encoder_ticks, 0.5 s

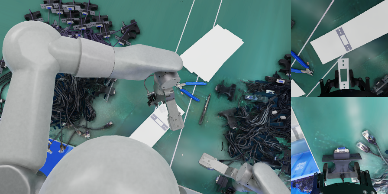R joints -12 70 -25 -125 -15 51 61, 217 -293 37, 0 1 -100, 98 -20 0, 57. L joints -100 12 123 -84 -22 12 -60, 407 31 130, 0 0 -100, -64 77 0, 22. Camera 73 -26 1044, 34 12 -93, 32 -95 0
1906,2847,1765,621,1877,2630,2744,57,908,2188,3447,1087,1797,2189,1368,22

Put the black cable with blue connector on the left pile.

1931,2829,1725,646,1872,2627,2729,58,908,2188,3447,1087,1797,2189,1368,10
